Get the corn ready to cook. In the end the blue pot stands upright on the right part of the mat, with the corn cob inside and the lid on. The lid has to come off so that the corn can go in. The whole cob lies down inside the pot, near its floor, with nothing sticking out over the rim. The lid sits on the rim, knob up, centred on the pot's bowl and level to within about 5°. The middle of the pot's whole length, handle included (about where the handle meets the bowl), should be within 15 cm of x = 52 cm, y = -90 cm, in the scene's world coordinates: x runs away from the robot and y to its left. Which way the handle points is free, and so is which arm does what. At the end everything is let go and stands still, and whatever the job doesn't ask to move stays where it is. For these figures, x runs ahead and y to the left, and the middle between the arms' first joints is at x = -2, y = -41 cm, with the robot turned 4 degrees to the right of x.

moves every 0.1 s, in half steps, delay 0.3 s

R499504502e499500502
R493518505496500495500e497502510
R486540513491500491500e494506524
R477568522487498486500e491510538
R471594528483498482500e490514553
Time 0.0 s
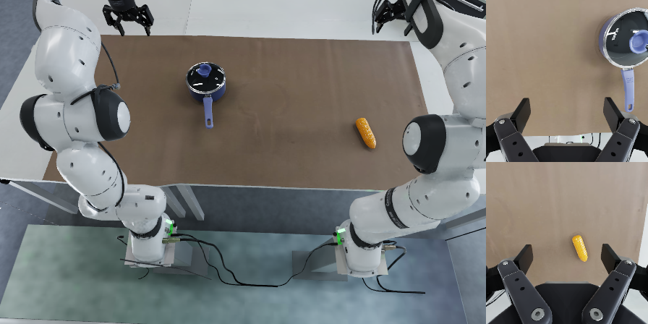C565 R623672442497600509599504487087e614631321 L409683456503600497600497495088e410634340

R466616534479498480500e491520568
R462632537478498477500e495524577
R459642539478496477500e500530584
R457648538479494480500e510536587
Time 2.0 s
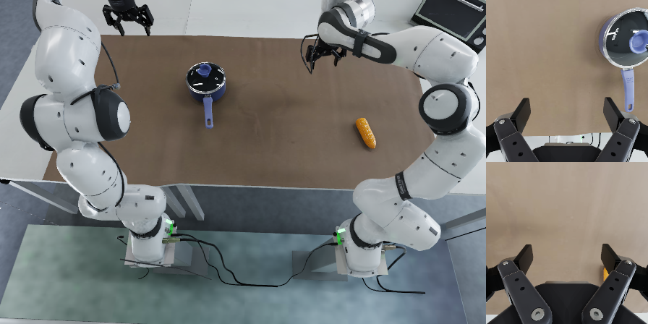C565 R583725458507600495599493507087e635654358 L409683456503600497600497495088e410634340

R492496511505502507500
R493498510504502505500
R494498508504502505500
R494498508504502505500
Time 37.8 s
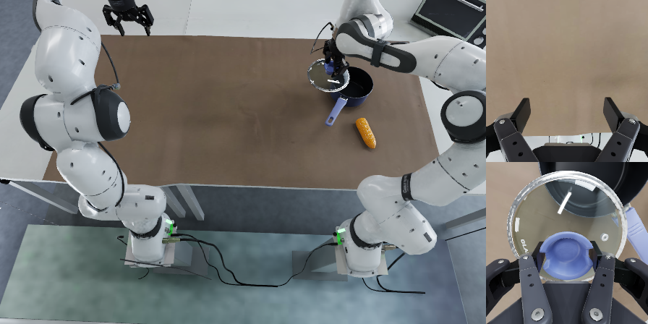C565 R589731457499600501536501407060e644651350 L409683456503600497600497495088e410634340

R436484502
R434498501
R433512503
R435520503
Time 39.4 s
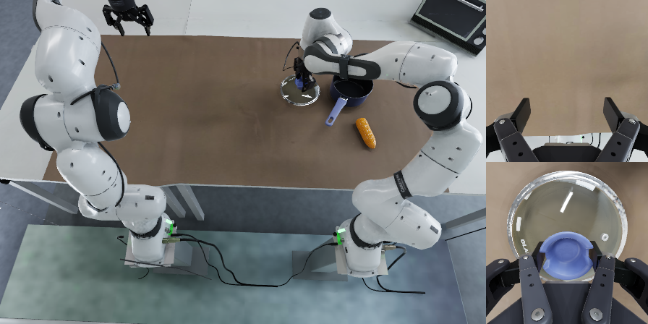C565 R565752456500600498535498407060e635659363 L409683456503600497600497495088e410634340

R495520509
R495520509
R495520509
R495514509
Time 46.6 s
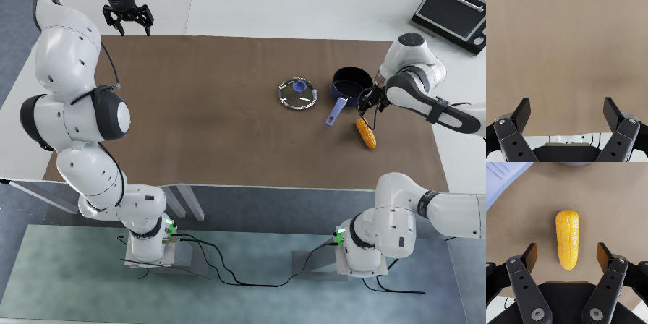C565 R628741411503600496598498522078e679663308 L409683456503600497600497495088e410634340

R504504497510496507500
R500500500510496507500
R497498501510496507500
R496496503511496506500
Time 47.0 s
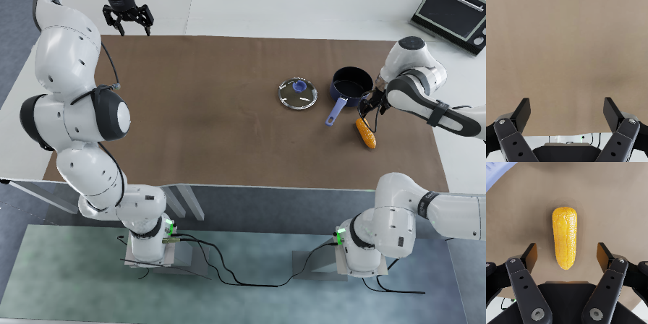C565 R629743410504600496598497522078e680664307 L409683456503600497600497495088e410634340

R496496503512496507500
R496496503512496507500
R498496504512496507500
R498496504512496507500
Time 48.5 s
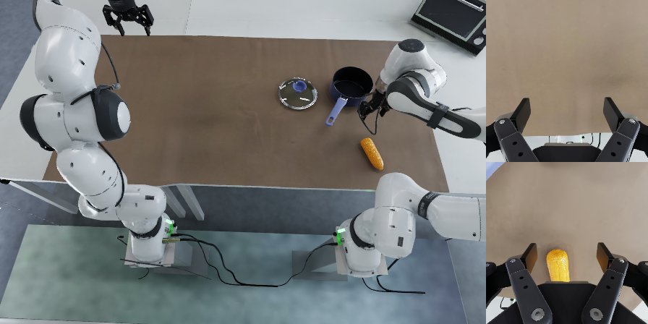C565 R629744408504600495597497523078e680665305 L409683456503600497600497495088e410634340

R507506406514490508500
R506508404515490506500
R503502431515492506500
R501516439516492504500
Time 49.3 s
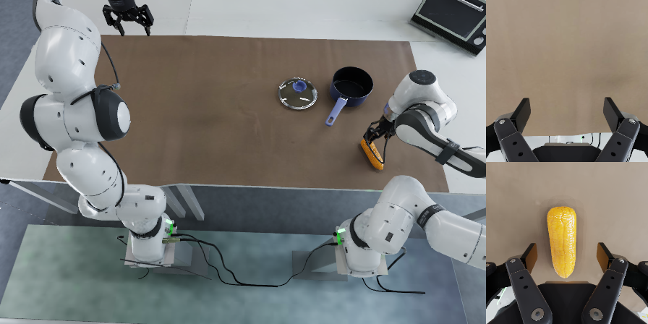C565 R632751384501600496596500527078e682675280 L409683456503600497600497495088e410634340

R497534494513496505500
R494530499513496505500e505548466
R492520502513498505500e505546466
R491514504515498506500
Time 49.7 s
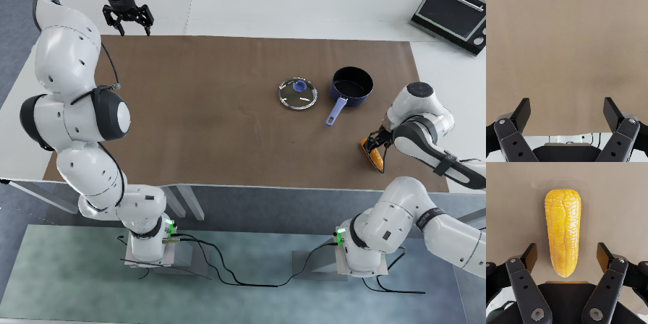C565 R633757379503600495596499529078e682678274 L409683456503600497600497495088e410634340

R492510507515498506500
R491510509515500506500
R491510509515500506500
R492510507513500505500
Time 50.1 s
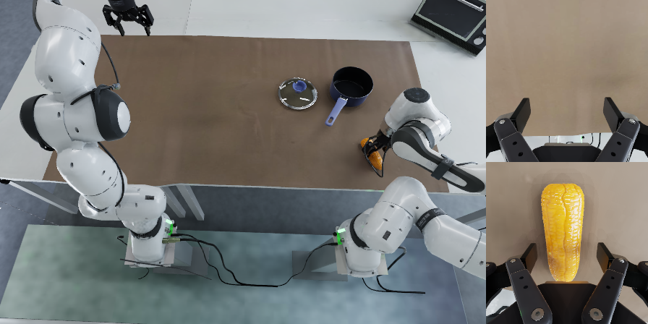C565 R633762377503600495595499530078e682681274 L409683456503600497600497495088e410634340

R492506507513500505500
R491500509513500505500
R493494510514500503500e500534470
R493492510514500503500e500534470
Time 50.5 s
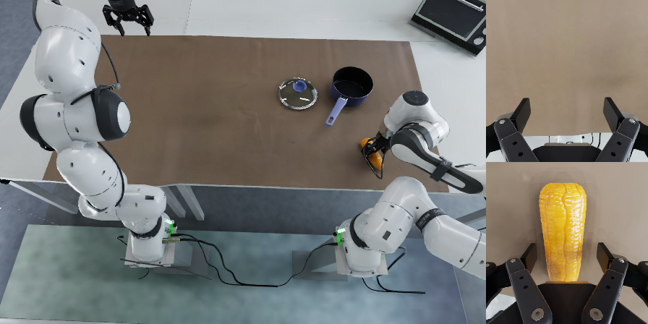C565 R633765377502600495595500530078e683682274 L409683456503600497600497495088e410634340

R493492510514500503500
R491492509513500505500
R491492509513502505500
R491492509513502505500
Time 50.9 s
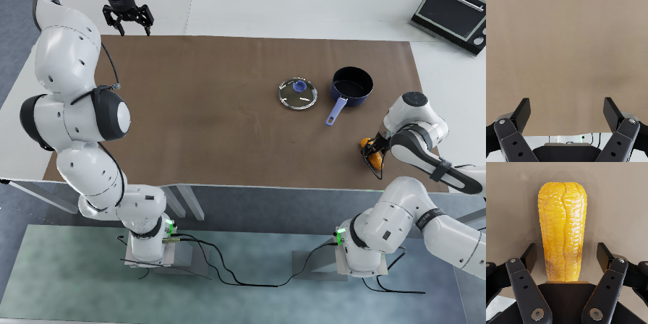C565 R634765377502600495595499531078e683682274 L409683456503600497600497495088e410634340

R491492509513502505500
R491490509513500505500
R491490509514500503500
R492490507513502505500
R492492507512502504500
R494492506510502503500
R494492506510502503500
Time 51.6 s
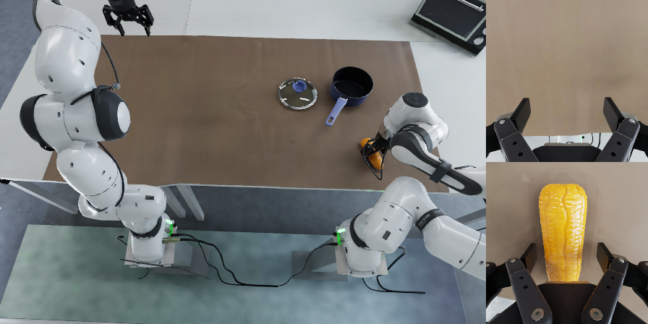C565 R633765378502600497595499531078e683683273 L409683456503600497600497495088e410634340

R494494506510500503500
R494494506510500503500
R494494506508500502500
R494494506508502502500
R494494506508502502500
R494494506508502502500
R494494506508502502500
R494492506508502502460
R493494505508502502460
R495494502508502502460
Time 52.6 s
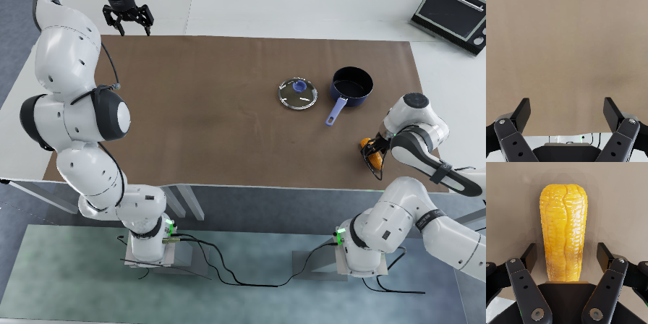C565 R633765378501600498595499531078e683684272 L409683456503600497600497495088e410634340

R496494503506502501460
R497494501504502500460
R497496501504500500460
R496496503504500500460
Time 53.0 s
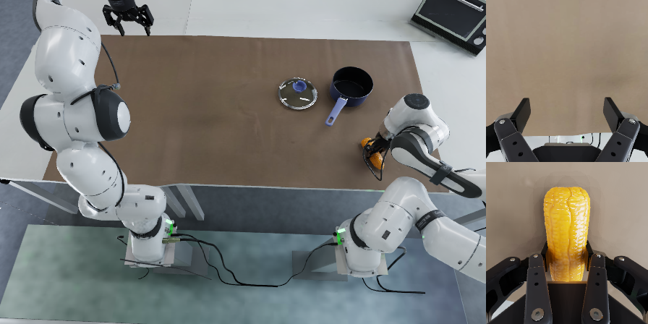C565 R633765378501600499595500530043e683685272 L409683456503600497600497495088e410634340

R498496504504500500460
R499496502
R499496502
R499496502
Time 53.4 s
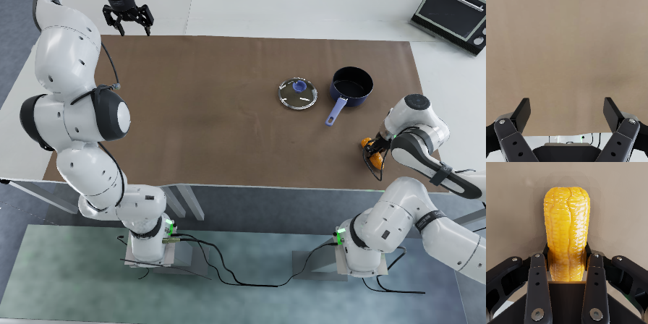C565 R633765378500600500595500530041e683686271 L409683456503600497600497495088e410634340

R499496502
R498478504
R497460505
R496420512
R494386511
R495364531
R494354554
R485380574492508502490
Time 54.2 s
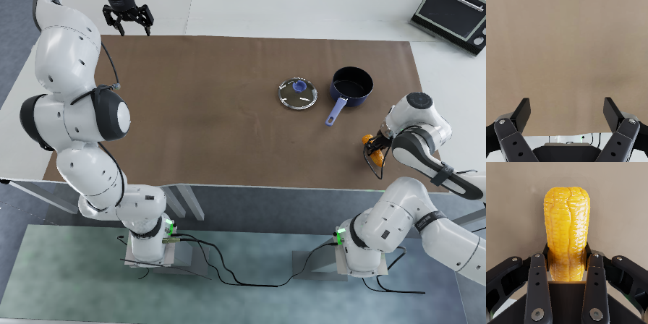C565 R632759380501600504595498530041e683686271 L409683456503600497600497495088e410634340

R479408586490516502490
R477440576488518501490
R478460579486524497490e493414619
R480474584486528497490
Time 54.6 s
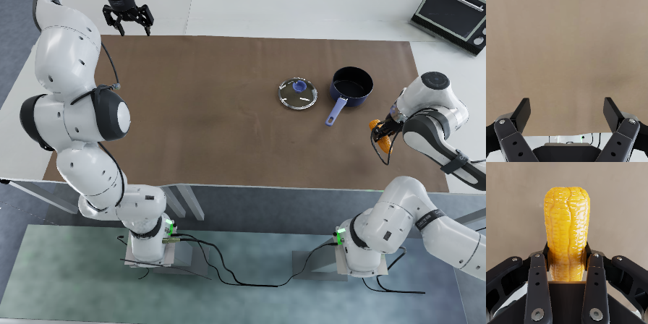C565 R632741386499600507596499527041e683683275 L409683456503600497600497495088e410634340

R481480594488530498490
R482484576489522499490
R479484582490522497490
R476484587492524498490
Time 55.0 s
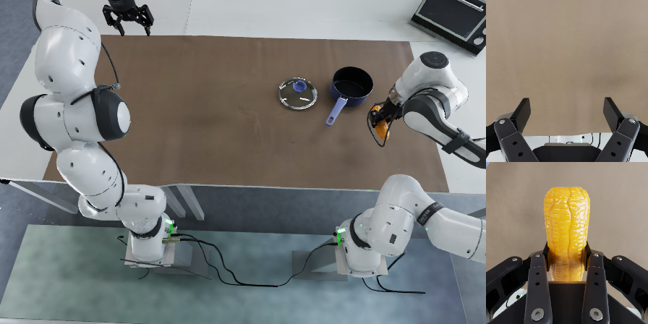C565 R630736397499600506599500515041e685677288 L409683456503600497600497495088e410634340

R474484599492528498490
R474484586493522496490
R473482592493524496490
R471480596495526497490
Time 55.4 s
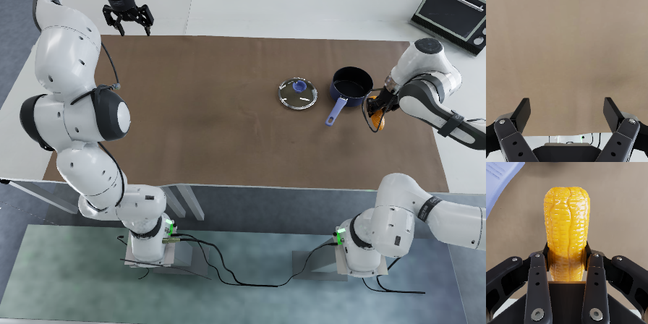C565 R629735408499600504600501503041e684671300 L409683456503600497600497495088e410634340

R471480605495528497490
R475480589496522495490
R473476592496522495490
R470474598496526495490
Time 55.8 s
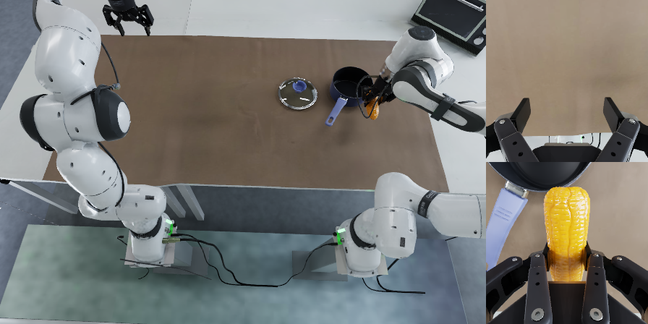C565 R628736420498600503600502491041e681666311 L409683456503600497600497495088e410634340

R467472607497528496490
R471472591498522495490
R468470594498524495490
R468468594500528496490
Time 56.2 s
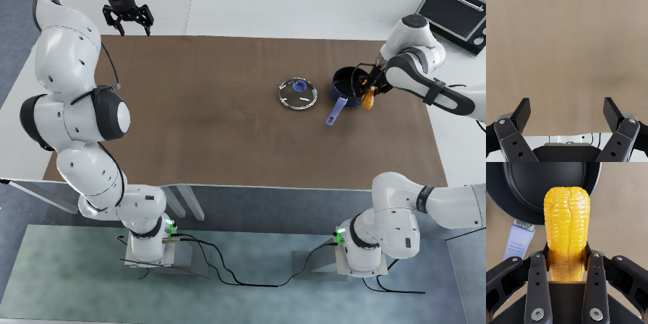C565 R626737432498600502598502479041e677663322 L409683456503600497600497495088e410634340

R469466597499528497490
R471464580499522497490
R470472568501516498490
R471478555502512496490
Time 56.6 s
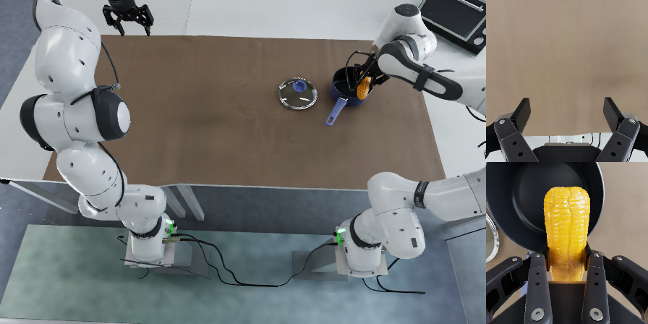C565 R625738443499600501594501467041e672662333 L409683456503600497600497495088e410634340

R473482547502510496490
R473482542502508496490
R474482536502506496490
R475480530504504497490
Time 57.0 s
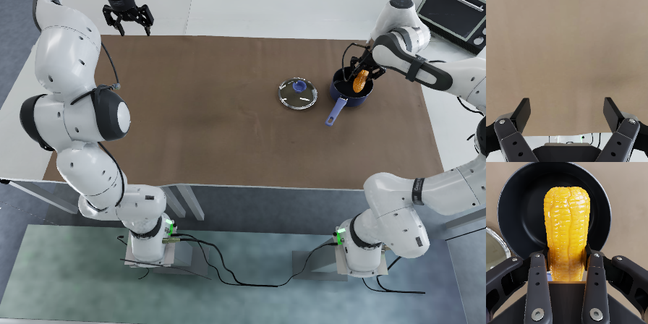C565 R624739452499600500592501460041e668663341 L409683456503600497600497495088e410634340

R475480525
R476482523
R476484523
R474484523
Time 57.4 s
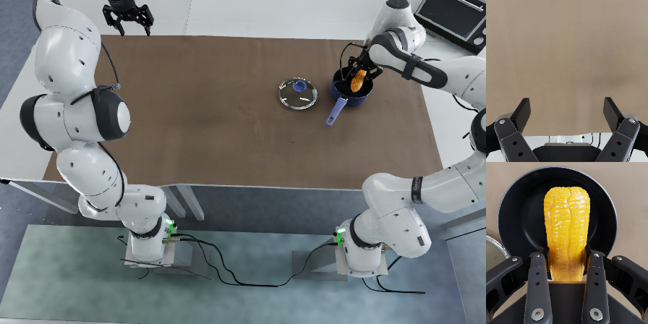C565 R623742454499600499591500458041e666664344 L409683456503600497600497495088e410634340

R473480522
R473474520
R473470520
R475470521
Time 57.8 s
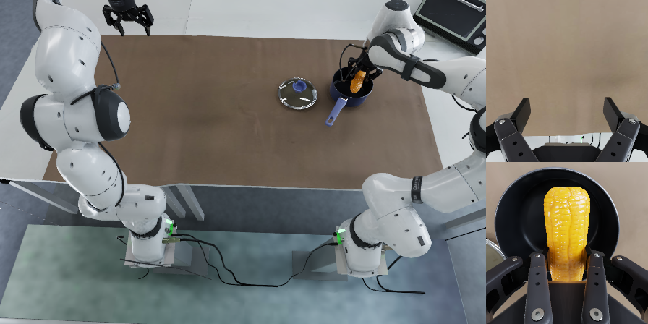C565 R623744455499600499590501457041e666664344 L409683456503600497600497495088e410634340

R475470521
R475470521
R475470521
R475470521
R480472516
R487476511
R498482504
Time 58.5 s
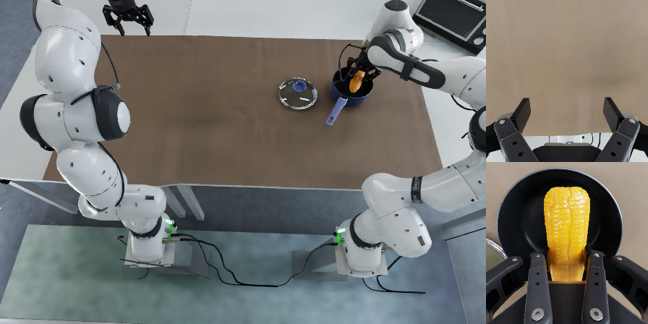C565 R622744455499600500590501457041e666664345 L409683456503600497600497495088e410634340

R503490499
R504494497
R504496497
R503496495
